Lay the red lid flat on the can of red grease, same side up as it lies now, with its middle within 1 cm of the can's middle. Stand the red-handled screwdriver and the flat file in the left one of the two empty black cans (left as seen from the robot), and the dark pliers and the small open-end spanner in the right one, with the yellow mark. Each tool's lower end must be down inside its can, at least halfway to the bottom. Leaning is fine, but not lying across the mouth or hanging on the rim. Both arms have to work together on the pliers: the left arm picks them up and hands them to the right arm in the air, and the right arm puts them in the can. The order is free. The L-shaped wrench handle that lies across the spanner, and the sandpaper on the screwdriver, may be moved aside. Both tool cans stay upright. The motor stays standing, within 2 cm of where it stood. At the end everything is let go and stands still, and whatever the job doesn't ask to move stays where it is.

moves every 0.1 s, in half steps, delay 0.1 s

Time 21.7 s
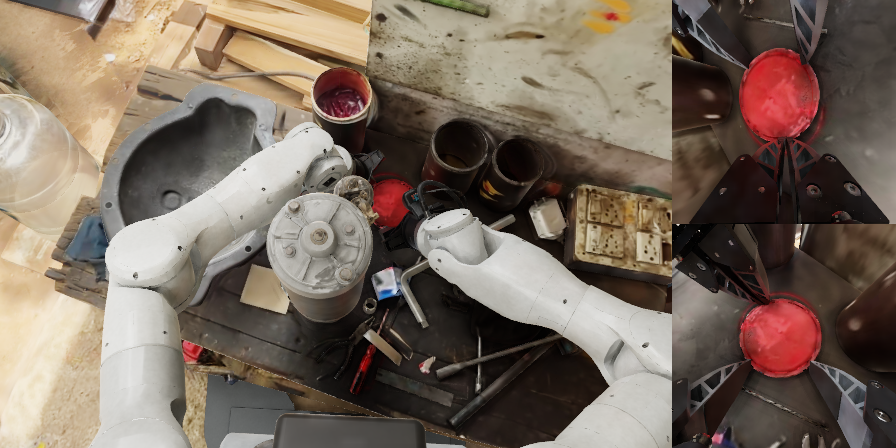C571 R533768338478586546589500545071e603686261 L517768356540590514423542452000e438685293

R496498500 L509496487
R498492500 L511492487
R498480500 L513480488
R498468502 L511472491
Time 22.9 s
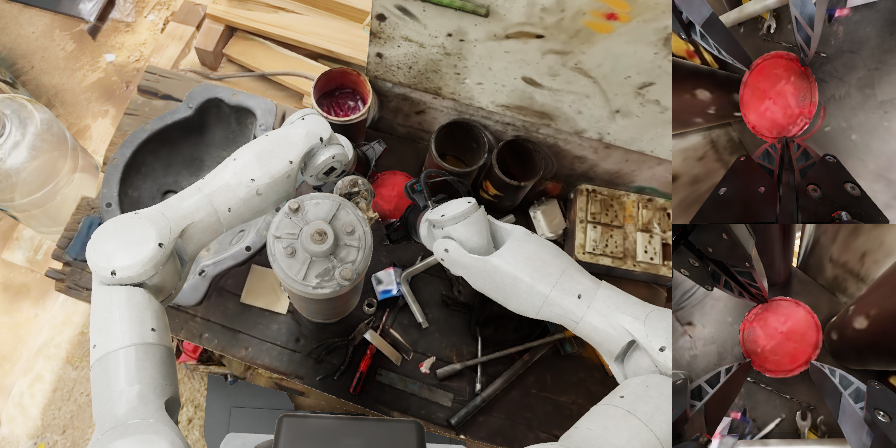C571 R533757338478587545589499545071e605683261 L517756356540591514422541452000e434680294

R496490504 L509498493
R495490505 L509498493
R495492505 L507498493
R495492505 L507498493
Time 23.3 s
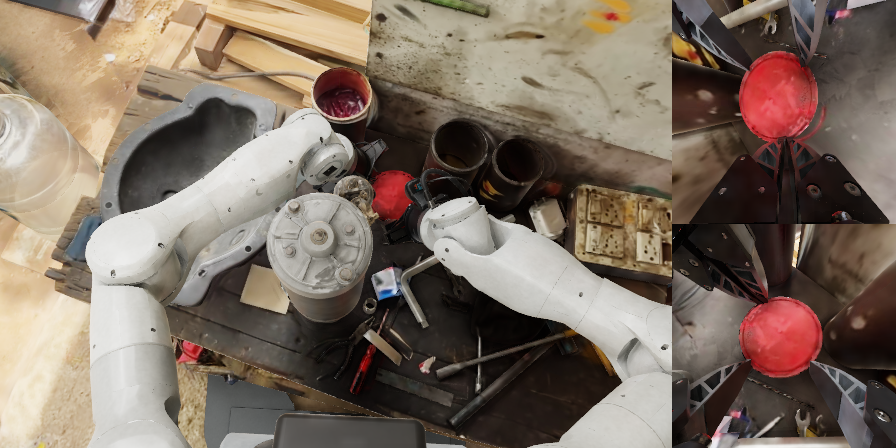C571 R533757338478587545589499545071e605681261 L517756356540591514423542452000e434680294

R495492505 L507498493
R495492505 L507498495
R495492505 L507500495
R495492505 L507500493
R495492505 L507500493
R495494505 L505500495
R495494505 L505500495
R495492505 L507500493
R495480505 L505488493
R495470505 L505476495
R497462506502498502500 L508468497
R497460506 L507468495
R495460505 L505468495
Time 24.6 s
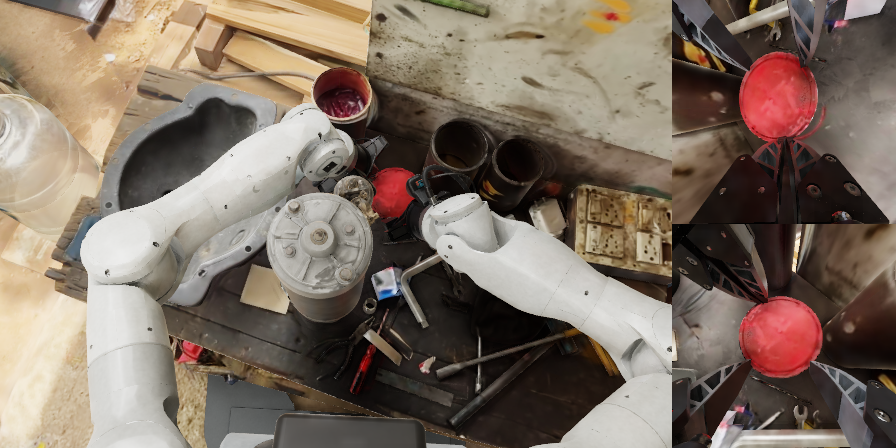C571 R533753337478587544589500545071e606679261 L517752355540591514423541452000e433678294

R495462505 L505468495500500498500
R497462506e507472505 L506468497
R497470506e505472505 L506478497
R495466509504498502500 L506476497
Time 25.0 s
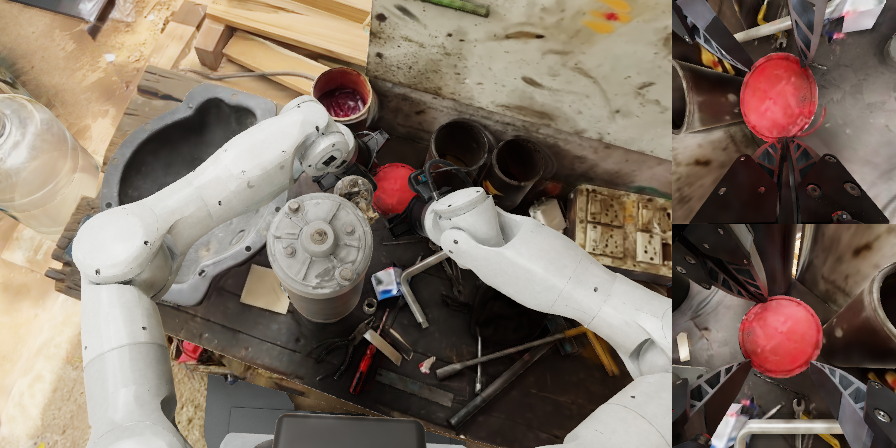C571 R533747337478587544589500545071e607676261 L517746355540590514423542452000e432676295

R495464505 L504474496498498498500
R496462504 L505468495
R495462507502498502500 L506468497
R495462507e503472506 L506468497
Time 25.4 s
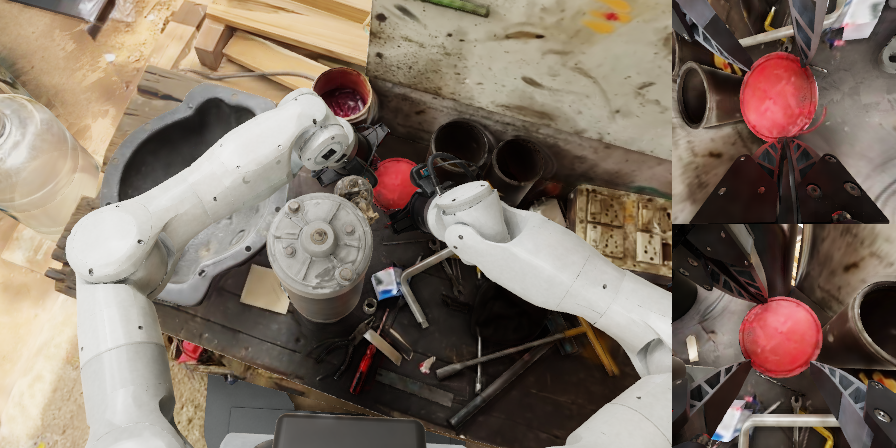C571 R533742338477587544589500546071e607673262 L517741355540590514424542451000e431674295

R495462507e503468506 L505468495
R495456509 L504466498
R495468507 L506478497
R495470509502496500500 L504480500
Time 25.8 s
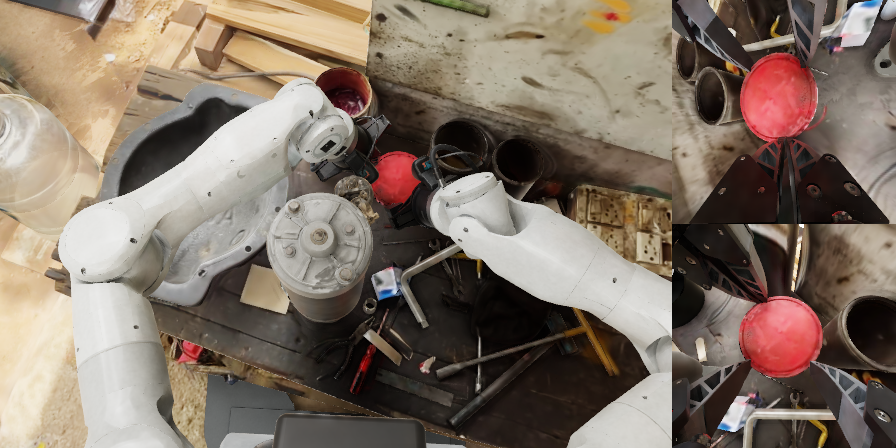C571 R533736338477587544589500546072e608669262 L517735355540590514424542451000e430672295

R491466509 L500476500500498500500
R489462513 L498468504
R489464513e497468510 L498470504
R489464513e495464511 L500470504
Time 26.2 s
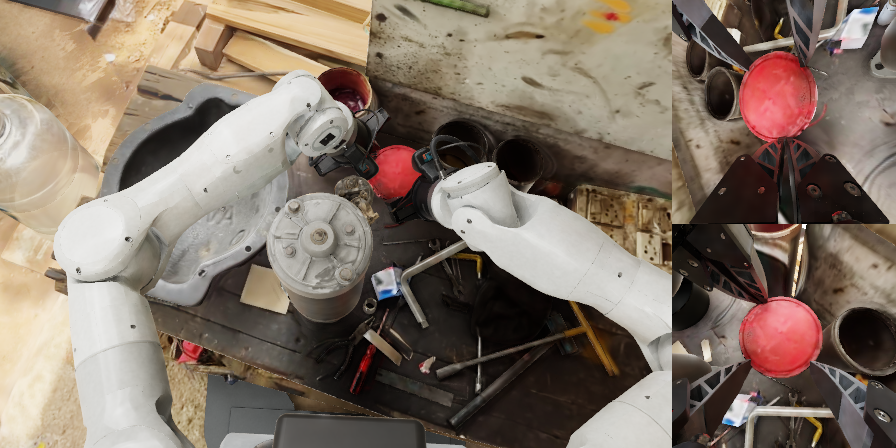C571 R532731339477587543588500548072e607666263 L516730356540591515424542450000e430670295

R488458518504498502500 L499468506
R488460516 L499470506500498498500
R491472511 L500480502
R489474513504496502500 L498480504
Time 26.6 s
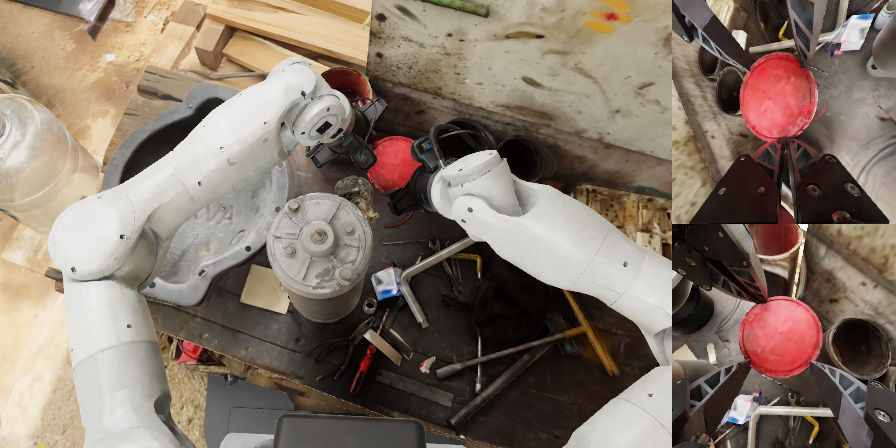C571 R531726341476587543588500548072e607661265 L515725358540590516425542449000e429667296

R486472516e491468511 L495478507
R484468520e488462516 L495474511
R484460522 L493474513500498498500
R484464520502496502500 L493474511
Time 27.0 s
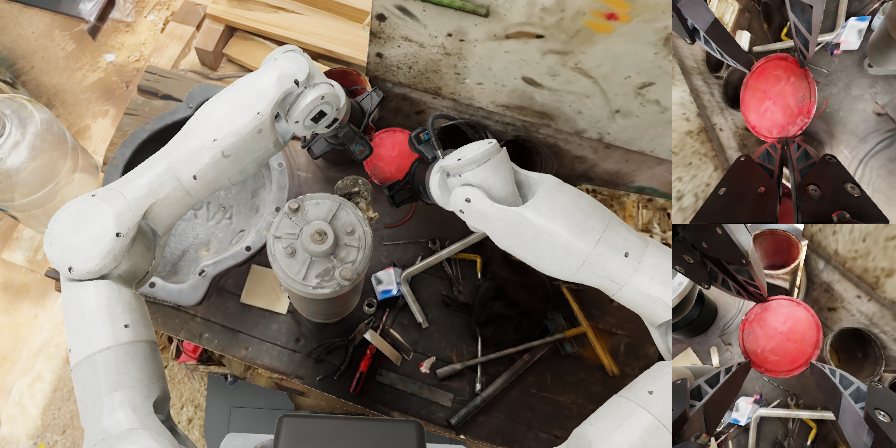C571 R530722343476587543587500549072e605657267 L513720360540590516425542449000e429666296

R484468518 L495474509
R484466520e486468514 L495472511500498500500
R488474516e489466509 L499480506
R493480511 L504490504
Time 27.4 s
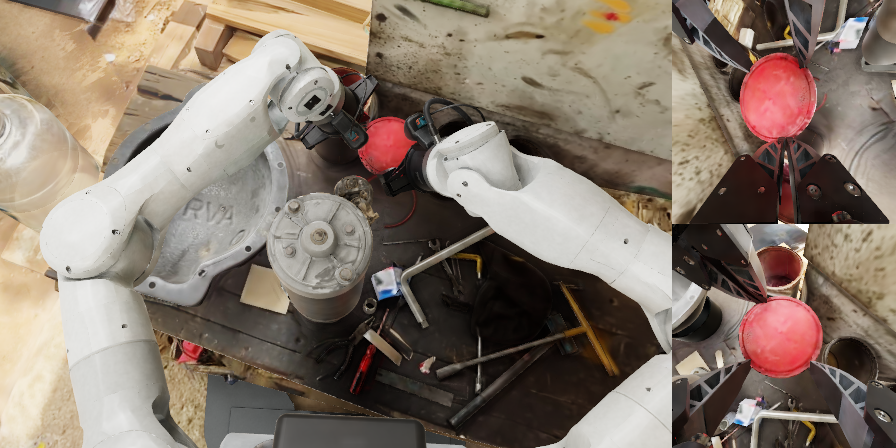C571 R528717346475587542586501551072e603653269 L511716362539591516426542448000e429663296

R495488505 L506498499
R494494503 L505500495
R494496503 L505500495
R494496503 L505500495
R494496503 L505500495
R494496503 L505500495
R494496503 L505500495
R494496503 L505500495
R494496503 L505500495
R494496503 L505500495
R494496503 L505500495
R494496503 L505500495
R485498510502498502500 L496500502500500498500
R478498519502496502500 L487502510502498498500
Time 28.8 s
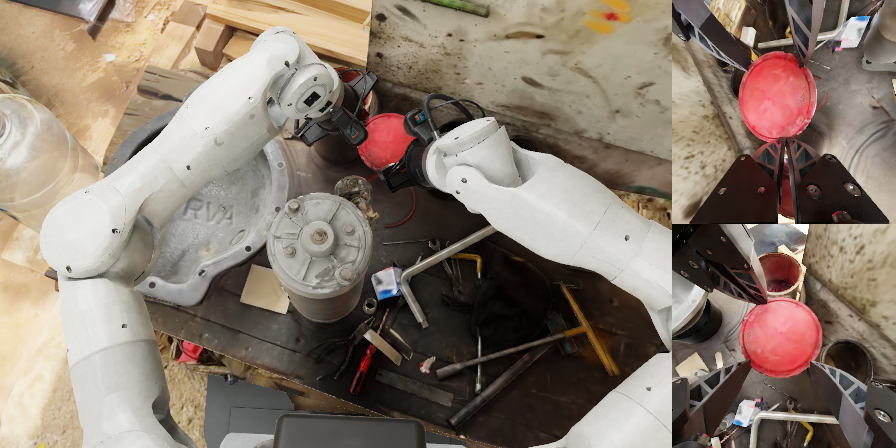C571 R527716346475587543586500551072e602651269 L511715363539590517426542447000e429663296

R473500523500494502500 L482504514502496498500
R472500521e475480523 L481504512502496498500
R470500522502496500500e472474521 L481504512
R471492524504494500500 L482504514502496498500
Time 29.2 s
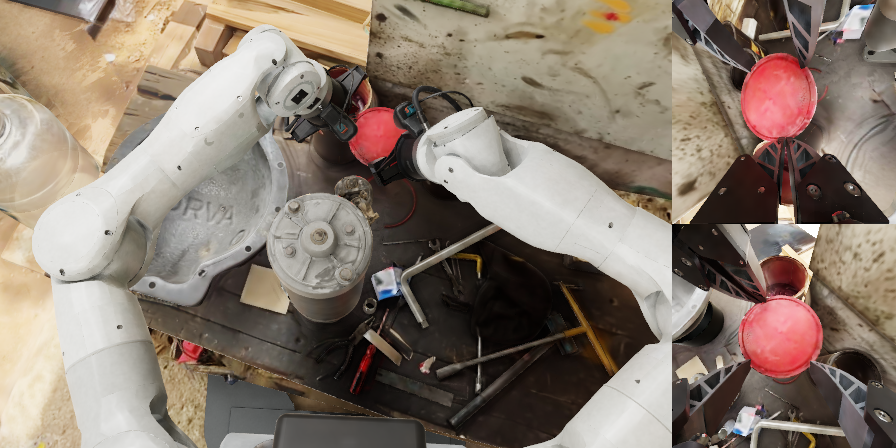C571 R524717350473587542585500553072e599650273 L506716366540590519428543446000e427663295

R471492526502494502500 L480504516502494498500
R471496524500494502500 L482506514502496498500
R470500522502494502500e470480520 L481506512502496498500
R470500522502494502500e470476518 L481506512502496498500
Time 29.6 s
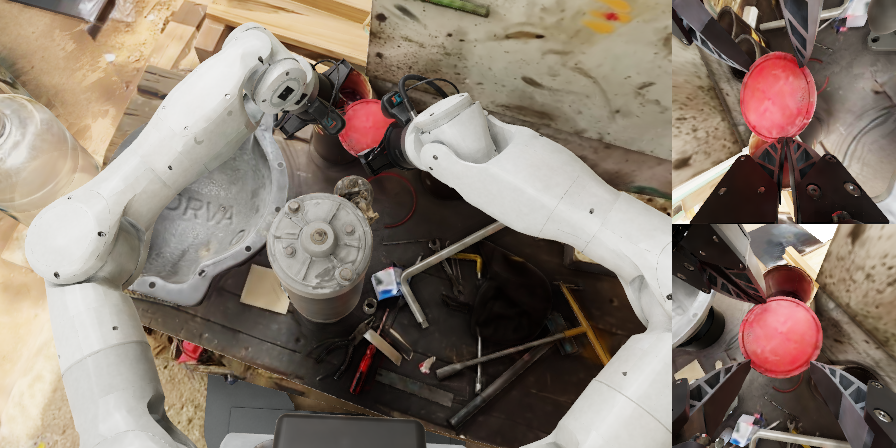C571 R519718355472587541583500556072e594648277 L502716370540589523430545444000e425664295

R471492524502494500500 L482504514504496498500
R469492524502494502500 L480504514
R470498522502494502500 L481506512502498500500
R472500521e468484516 L484506514502496498500
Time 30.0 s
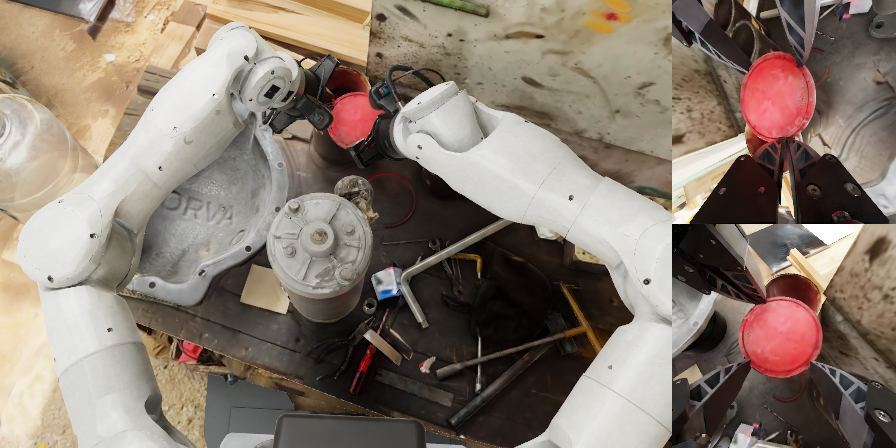C571 R515718359471587540581500559072e588645280 L497717374540588526432547443000e423664294

R473500523500496502500e466482516 L486508516504496498500
R473494527 L486506520
R475496525502496500500 L486508520504498498500
R480500520 L494508515
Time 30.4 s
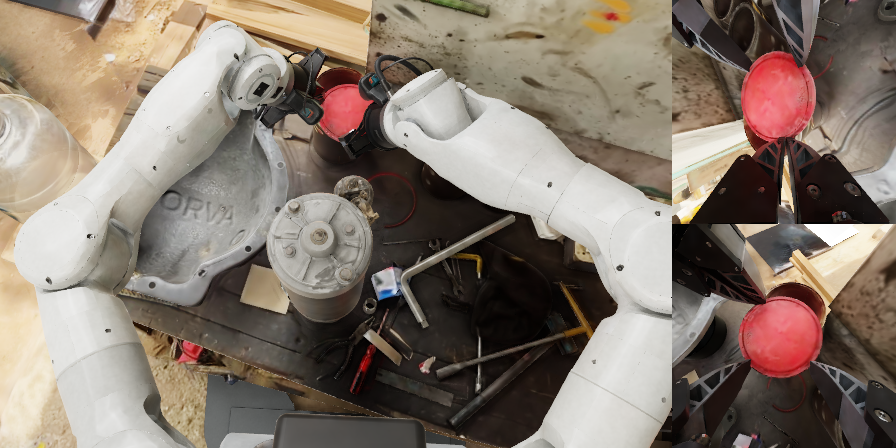C571 R512718364470587540580500561072e583644283 L493717378540587530435550443000e422665293

R482500520 L496506515504500498500
R485500526e469486512 L498504520506502497500
R487500528e465484512 L501506524506502499500
R488492520 L502504514
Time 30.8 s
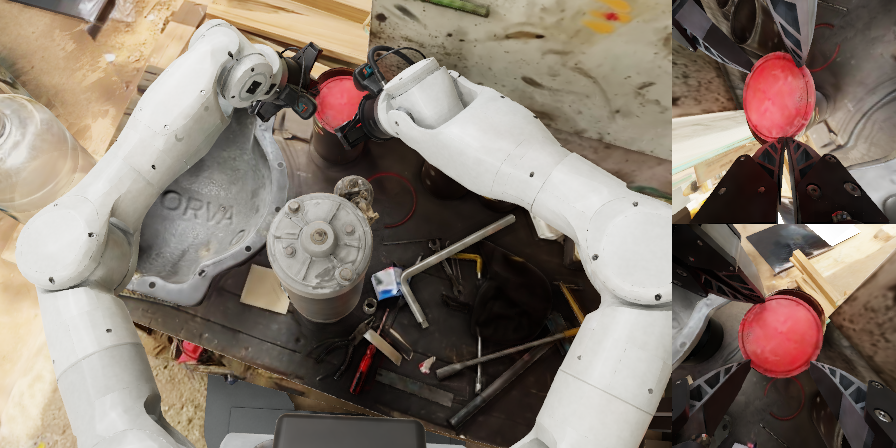C571 R510720368470587539579500561072e578643285 L491718382541585533436553445000e422665293

R486494518 L500504514
R487496526 L500504520
R487498530 L501502526
R488500520e473492507 L502502516
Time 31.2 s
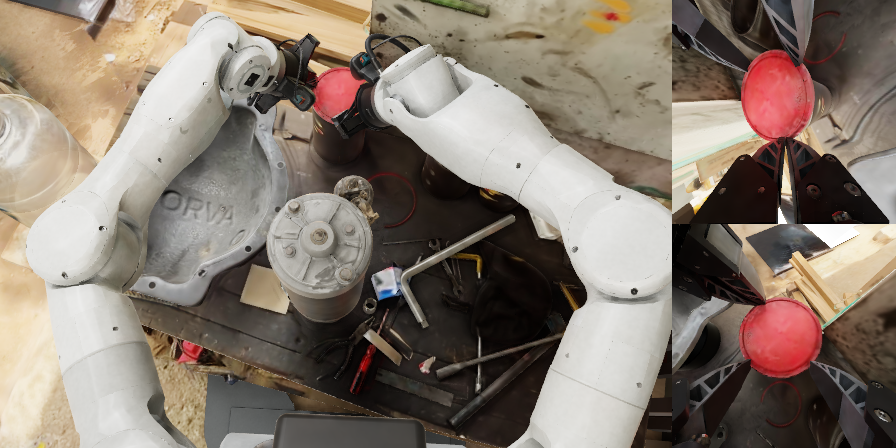C571 R509719373470587540579500561072e573643287 L490718387541585534436553445000e425665294

R489504511e480490504 L505508507
R491504509 L505512505
R493504505 L502510504
R492502499 L500508502
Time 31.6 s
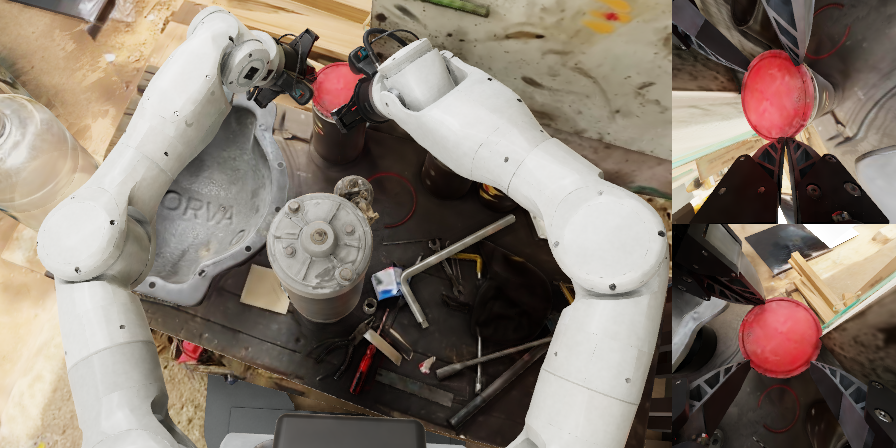C571 R509720375470587540579499561072e570642288 L490719389541585535436553445000e428665295

R496502496 L498504502
R497502494 L496504502
R501502492e502484496 L493502505
R505500489e503480494 L489500507
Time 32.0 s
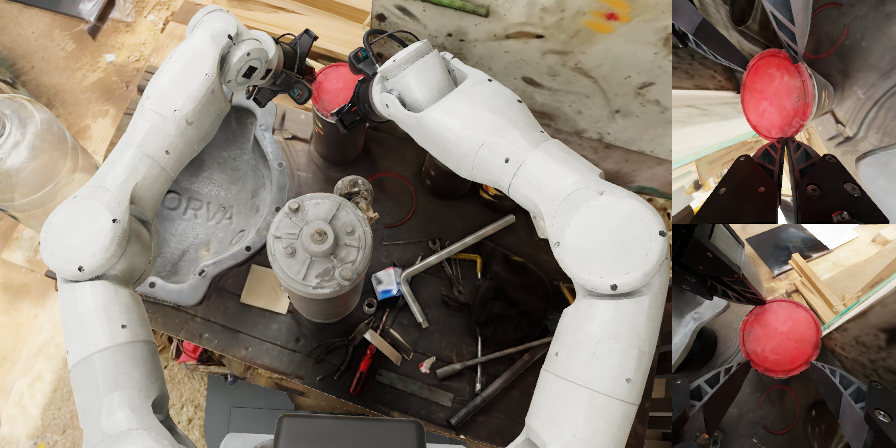C571 R509720375469586540579500561072e570642288 L490719389541585534435553446000e428665296

R507486489 L485490510
R509476491 L481478510
R513474494 L483472512
R515478488500500500465 L482474504502498500526
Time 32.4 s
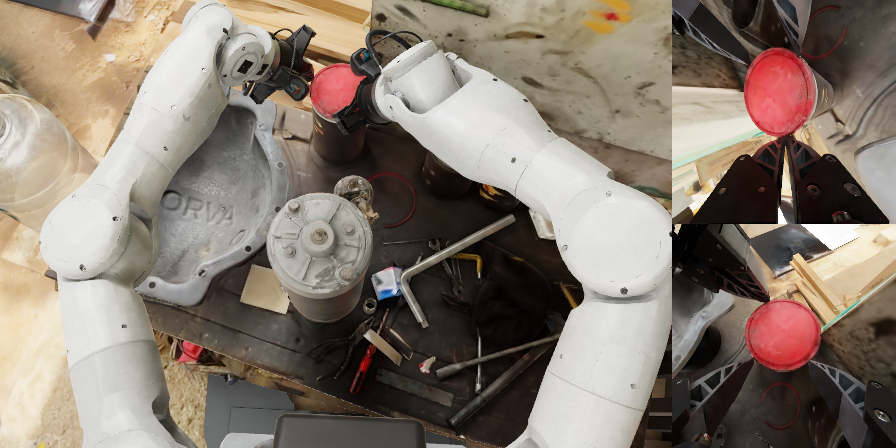C571 R509717373469586540579500562071e572638286 L488717390542585533435553446000e428664296

R516480484500500500465 L481478494502498500526
R518482482500500500479 L475482491500496502517
R514486486e509476487 L481486494
R509494495e499482494 L486492502
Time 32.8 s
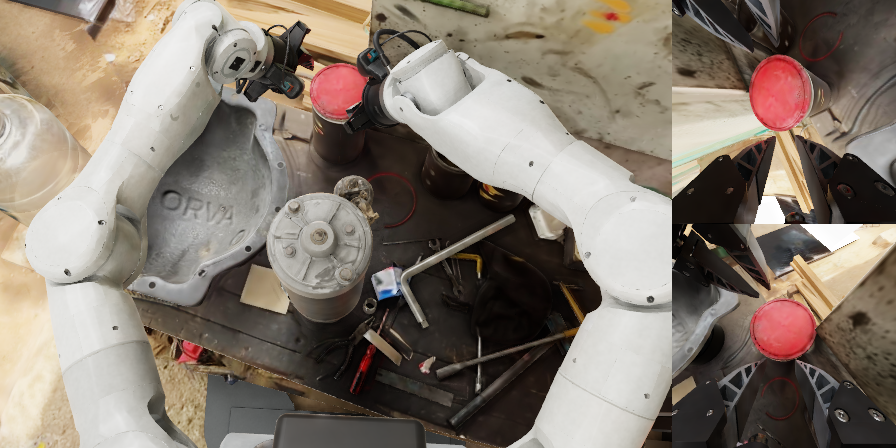C571 R511713370468586540578500562036e575635284 L487713388542585533435553446024e426663295

R504496500 L488496503
L489498505
R502502498 L489498505
R502504500 L489498505
